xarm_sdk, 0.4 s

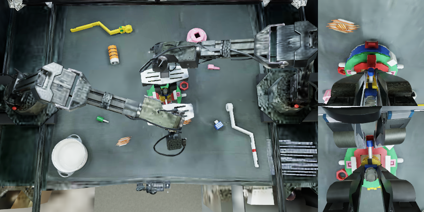R 3 -25 97, -22 -3 -98, -11 99 0, 22. L -42 -32 80, 38 5 -92, -17 99 -2, 10. Camera -264 -1 990, 24 0 -97, -1 -100 0
right.set_servo_cartesian([3.4, -24.6, 96.6, -179.9, -12.5, -173.7])
right.set_gripper_position(274)
left.set_servo_cartesian([-41.7, -32.0, 79.8, -178.9, 22.8, -170.0])
left.set_gripper_position(126)

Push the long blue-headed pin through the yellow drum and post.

right.set_servo_cartesian([6.6, -27.4, 91.8, -179.0, -12.4, -173.9])
right.set_gripper_position(0)
left.set_servo_cartesian([-31.5, -31.3, 82.8, -178.5, 22.8, -169.8])
left.set_gripper_position(0)
